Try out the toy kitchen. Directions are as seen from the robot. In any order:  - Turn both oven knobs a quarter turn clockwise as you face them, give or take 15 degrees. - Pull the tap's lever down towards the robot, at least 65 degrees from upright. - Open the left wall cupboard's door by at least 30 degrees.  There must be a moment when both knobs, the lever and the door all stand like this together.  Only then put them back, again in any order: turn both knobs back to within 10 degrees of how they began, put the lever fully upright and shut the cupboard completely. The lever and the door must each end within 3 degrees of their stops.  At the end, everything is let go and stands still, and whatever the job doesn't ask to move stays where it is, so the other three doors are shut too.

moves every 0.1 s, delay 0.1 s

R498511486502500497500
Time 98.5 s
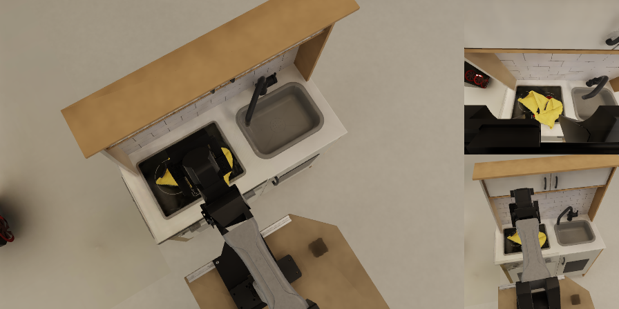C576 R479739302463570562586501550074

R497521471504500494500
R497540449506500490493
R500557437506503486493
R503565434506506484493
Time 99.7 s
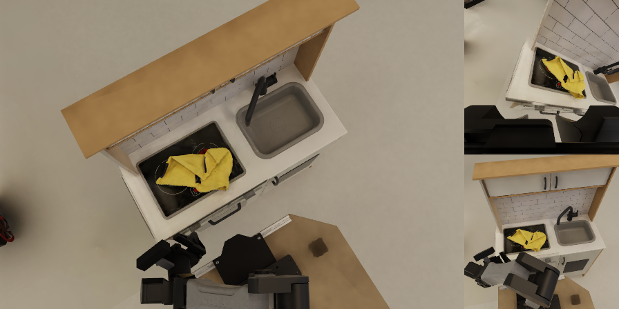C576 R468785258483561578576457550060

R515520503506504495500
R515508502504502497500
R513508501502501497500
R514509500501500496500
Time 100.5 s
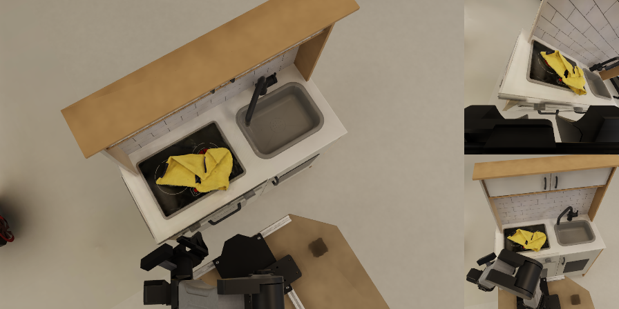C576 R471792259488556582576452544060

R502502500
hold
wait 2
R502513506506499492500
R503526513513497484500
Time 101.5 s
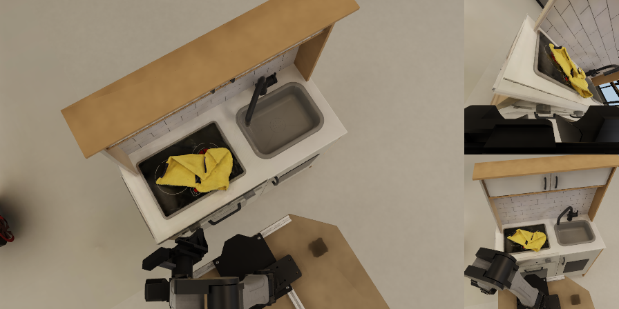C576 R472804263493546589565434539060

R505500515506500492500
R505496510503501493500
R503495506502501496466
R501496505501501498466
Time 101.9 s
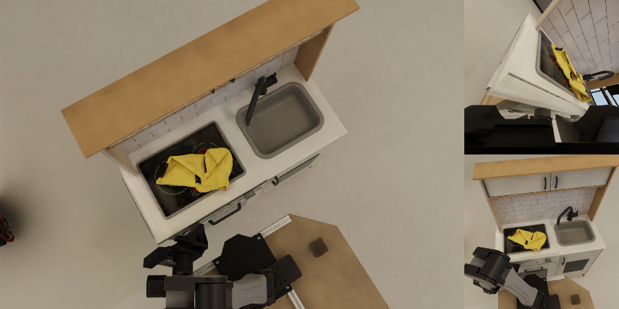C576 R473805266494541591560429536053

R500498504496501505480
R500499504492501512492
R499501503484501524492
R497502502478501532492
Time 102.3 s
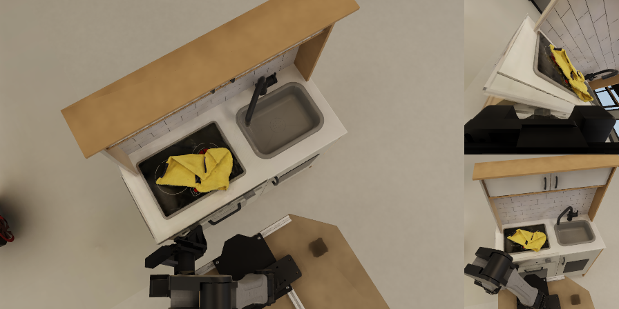C576 R473805266490543589566436539034

R497503501475501535490
R496502501475500536490
R496502501479500530490
R496502501482500523490
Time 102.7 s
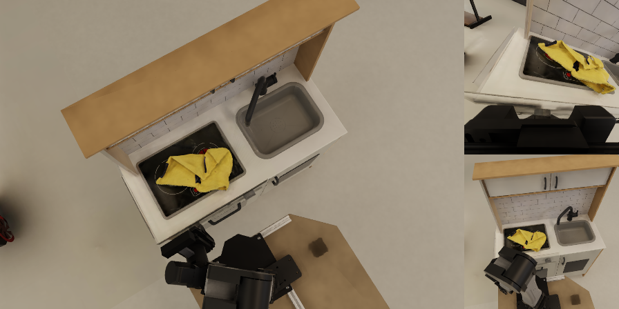C576 R473804266469555578584477549034

R496502501488500513490
R496502501492500507490
R497502502495500504525
R497502502496500502525
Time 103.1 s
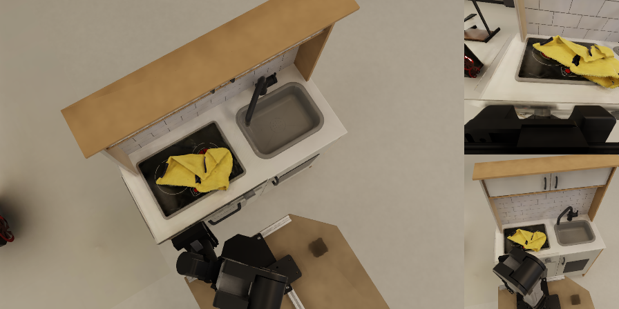C576 R473804266462558572586494551037

R496502500499500497518
R495501498503500492500
R493498500510500485500
R490494503516501480500
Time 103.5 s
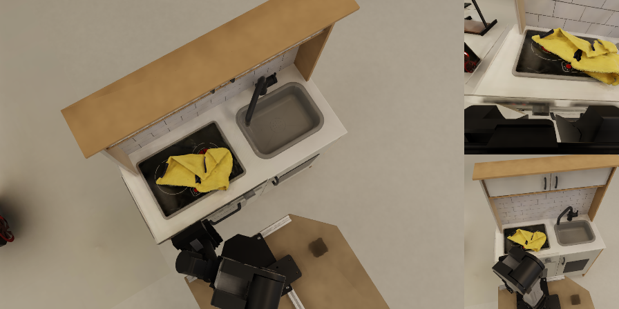C576 R474807265466562571585488551059

R491491507521502476500
R491489510523502476500
R491487511524502476500
R492487510524502476500
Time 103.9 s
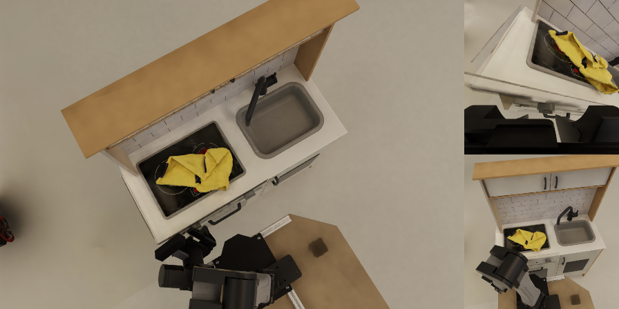C576 R474809264484558580573453549059

R490488509521501483500
R487489508517501490500
R489490506512501495490
R489491504508501499490
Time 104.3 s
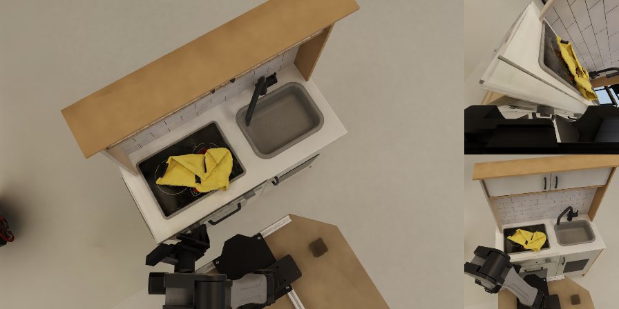C576 R474808266497545589559429539054

R490493502505500502477
R489495501503499503479
R490496500497499510488
R490497499493499517493
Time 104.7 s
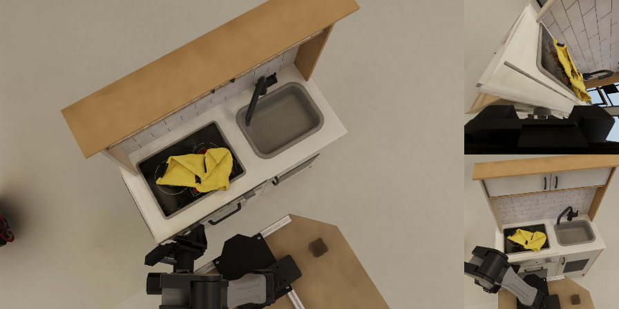C576 R475806267498541591558426535034

R491496499485500529493
R490495499478500537494
R490495500475499539500
R490494500477498538500
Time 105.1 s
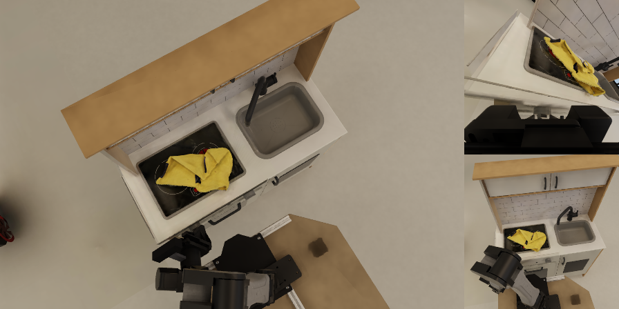C576 R474807266483553583578455544031

R492493501483498531500
R493493501487498524506
R494492502493498515500
R495492502497498509500
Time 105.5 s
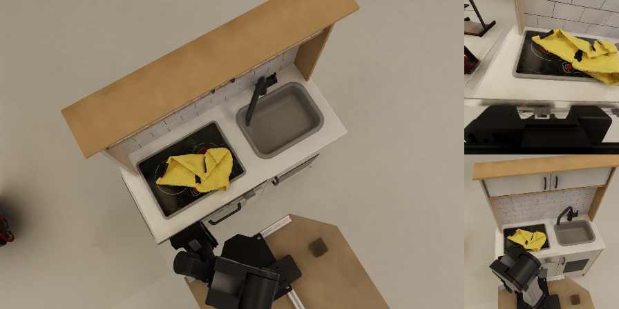C576 R473807266465561571587493550031

R495492503501499505528
R495492503502499503528
R497493503502499502517
R498495502
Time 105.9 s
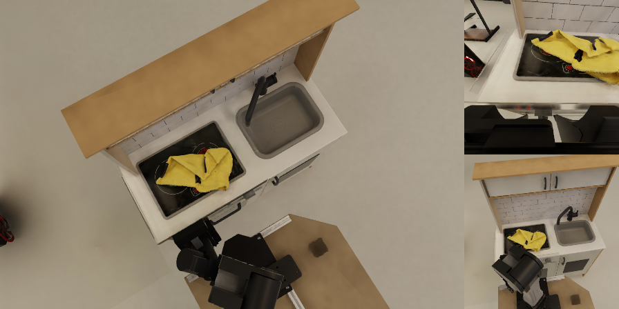C576 R472806266461560570587498550060

R500497501
hold
hold
hold
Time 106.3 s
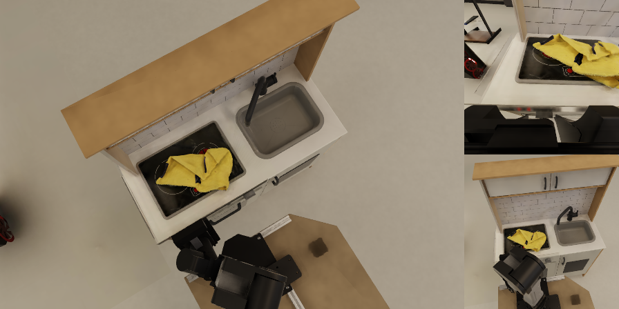C576 R471805266460559570586498551058

R502501500
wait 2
R499490498501500502500
R497481496502500504500
R500468494504500506500
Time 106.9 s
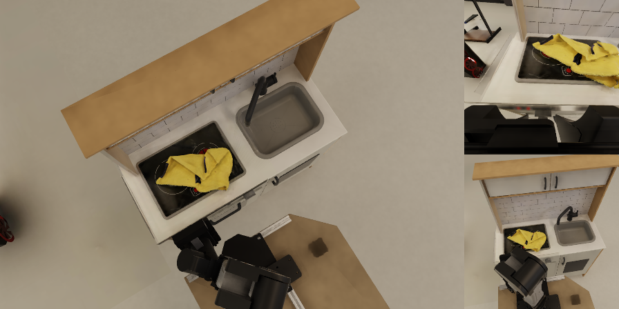C576 R472804266460559570586498551058

R504462492506501506500
R516463501504501505500
R526467510502502504500
R537479519498501501500
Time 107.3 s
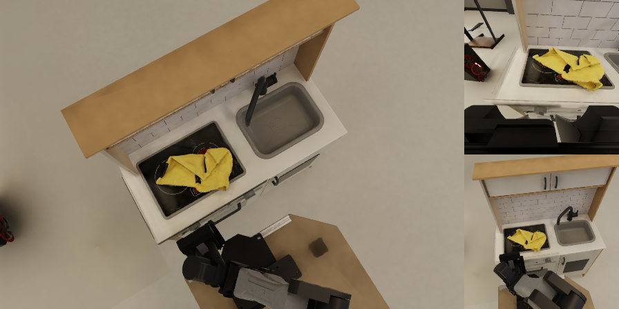C576 R476792265458555572586499550058

R542491521495498498500
R541503518493493496500
R536510512492488496500
R530512509493485498500
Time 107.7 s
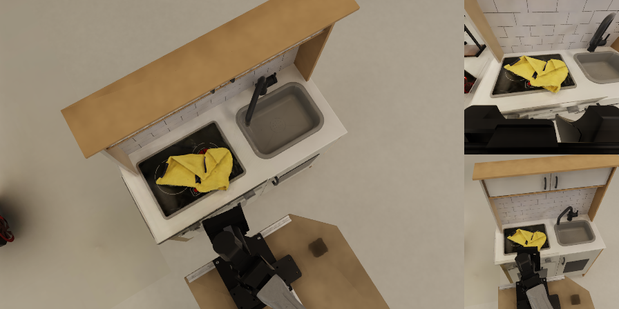C576 R494786276468556577593502538058

R526513507494483501500
R526515510497483504500
R526515515500483506500
R518523514501483505500
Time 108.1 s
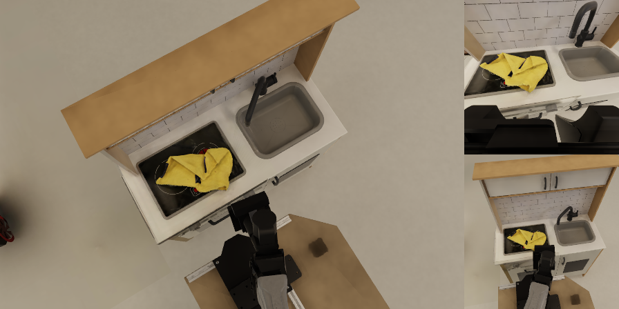C576 R511789284468559575593503537058

R510527513502483504500
R497530509499486502500
R491532505496490501500
R488528503495494500500
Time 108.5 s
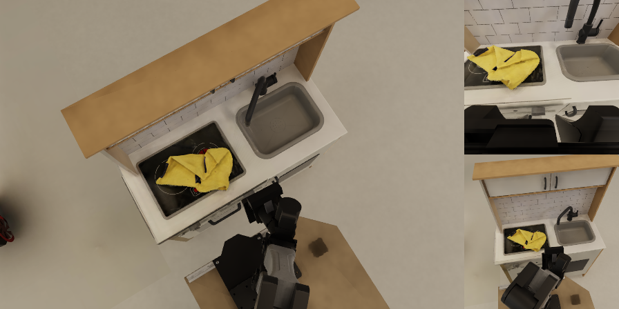C576 R517798290460557572589505546058

R489525502495496499500
R493514502497498499500
R497506502
R499501503
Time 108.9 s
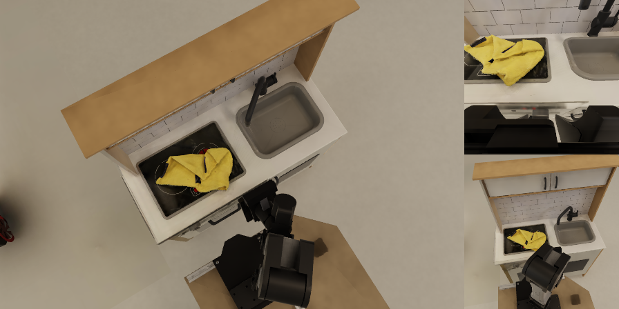C576 R515805291457559568587505550058

R499500504
R499500504
R498500504
R499500504
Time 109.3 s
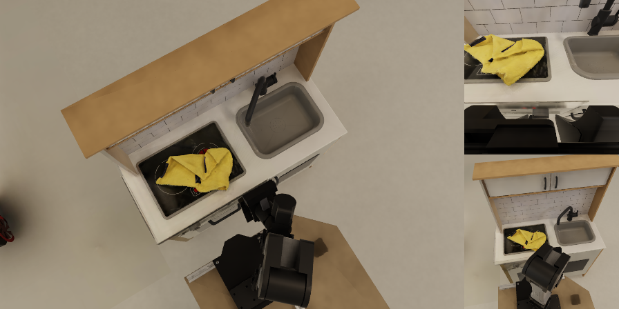C576 R515805290457559568587505550058

R499500504
R499500504
R499499505
R500500504
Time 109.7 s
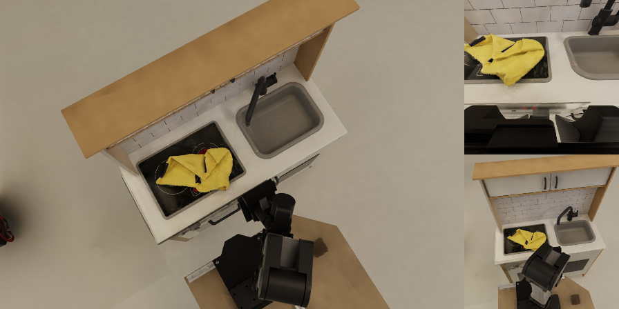C576 R514805291457560568587505550058

hold
hold
hold
hold
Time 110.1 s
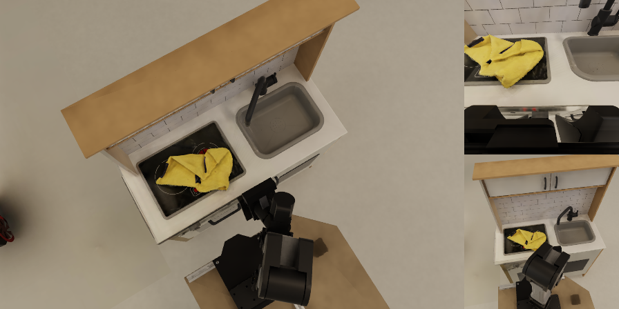C576 R514805292458560568587506549058

hold
R499500500501500500468
R499500500501500500468
R499500499496500507482
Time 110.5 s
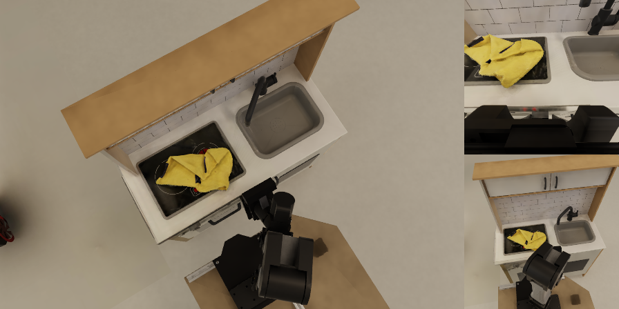C576 R514805291457560568587507550039

R502500500493500513492
R500499501486500525492
R499499500482500534492
R499498500480500538490
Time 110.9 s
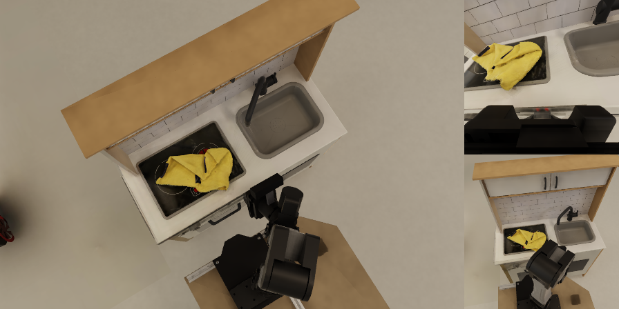C576 R513805291445558560583529548034

R499498500481500538490
R499498501485500530490
R500498501490501523490
R501499501495501513490
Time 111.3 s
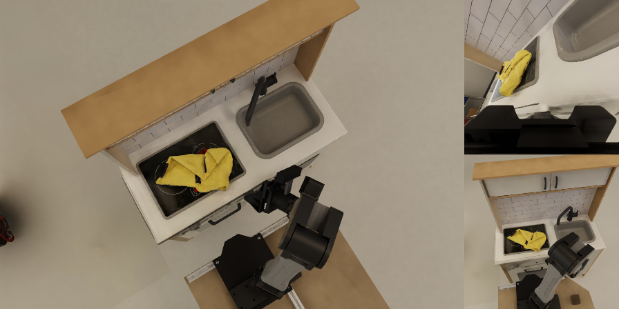C576 R513804291424544548563569536034

R501500501498501506490
R501500501500500502525
R501501501500500501525
R503501501503500496518
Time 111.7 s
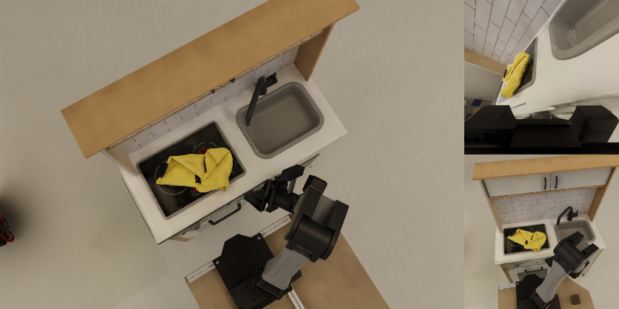C576 R513805291421541547558575532050

R504502500506500492500
R504502498511500482500
R502500495514501475500
R501499494515501471500
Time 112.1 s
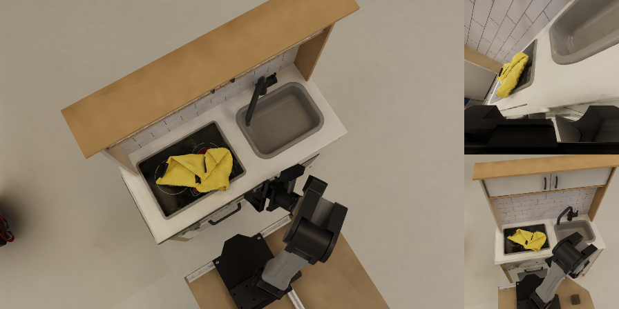C576 R515805293426544551566564540059

R500501493513502470500
R501501494513503470500
R501501495514503469500
R502501496511504475500
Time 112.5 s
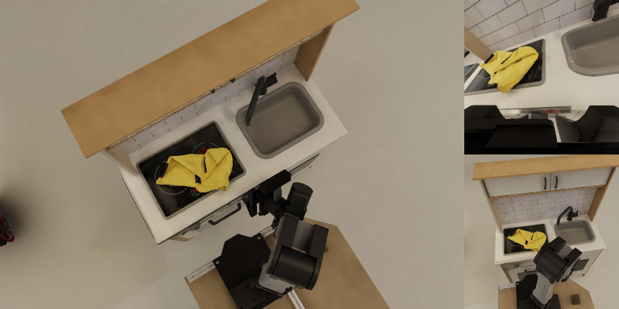C576 R514805292443555561581529550059

R503501496508504480500
R504501497505503488490
R503500496503503493490
R502500495501502497476
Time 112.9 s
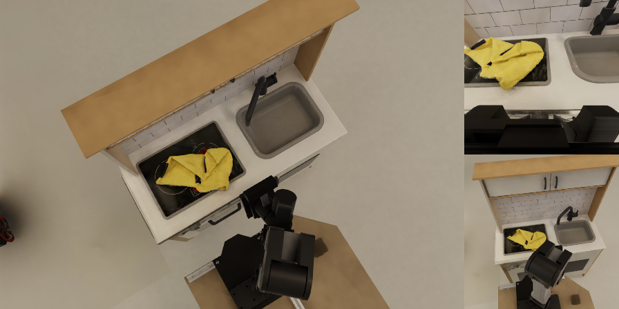C576 R514805293455559567586508550048

R501500495501501498479
R502499496497501505488
R504500497493501511492
R502499497486501523492
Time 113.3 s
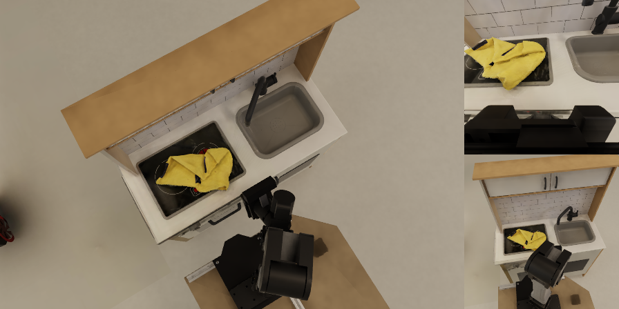C576 R513805292453559566585512551034

R501499497482501533492
R500498497480501538490
R500498497480501539490
R501498497484501531490
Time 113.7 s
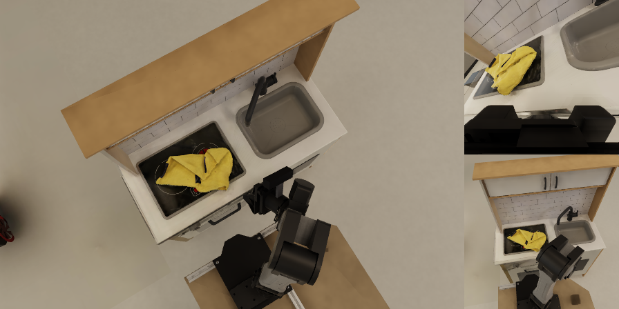C576 R512805292433552552574552543034

R502498499489501524490
R502499499495501514490
R503500499498502507490
R503500499500501503525
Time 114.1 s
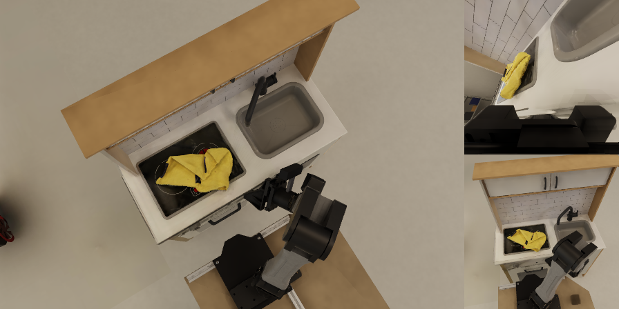C576 R512804292421541546558574534034

R503500499500501502525
R503500499500501501518
R502500500
hold
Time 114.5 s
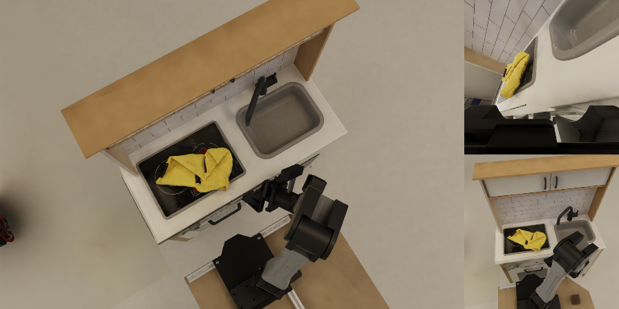C576 R513805291421541546558574533059

hold
hold
hold
hold
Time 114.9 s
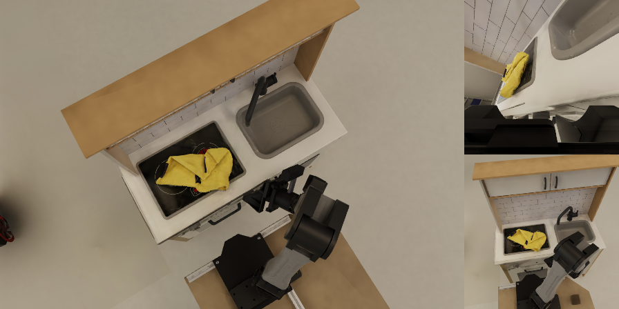C576 R513805291421541547558574533058

hold
hold
R507494502504500496500
R515487503507500491500
R524475503512499480500
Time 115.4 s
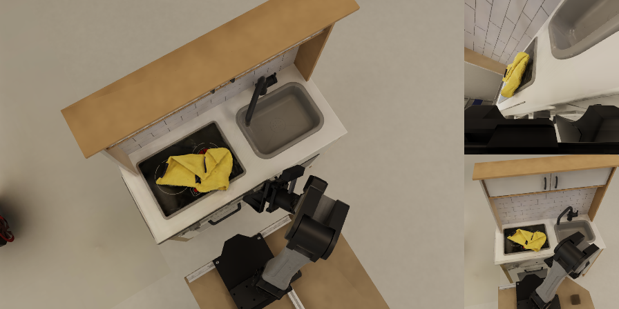C576 R513804290421540547557576532058

R532465505516497470500
R541461513515502470488
R549463520512507474488
R553468528508514482484
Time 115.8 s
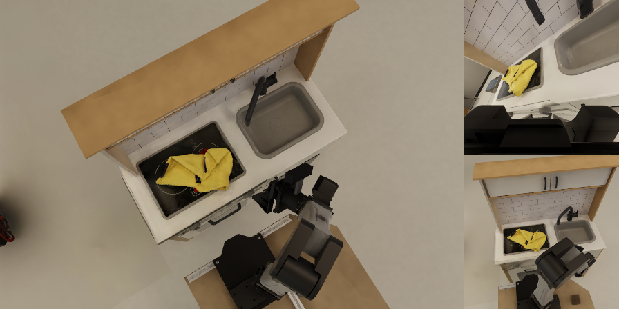C576 R522792292431549553571558539046

R553470532505517489487
R550471533502521495480
R549470536501523498492
R544468546498528504483
